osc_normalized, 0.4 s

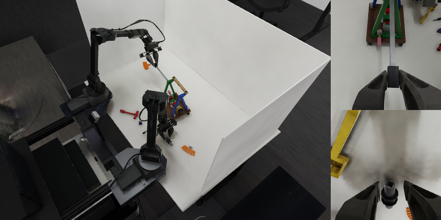R 192 -175 23, -1 -25 -97, 100 -9 1, 34. L 394 210 217, -10 -70 -71, -99 13 1, 15. Camera -222 -696 1231, 36 46 -81, 79 -61 0

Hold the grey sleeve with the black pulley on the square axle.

[0.000, 0.003, 0.002, 0.000, 0.000, 0.000, 0.02, 0.000, 0.000, 0.000, 0.000, 0.000, 0.000, 1.00]
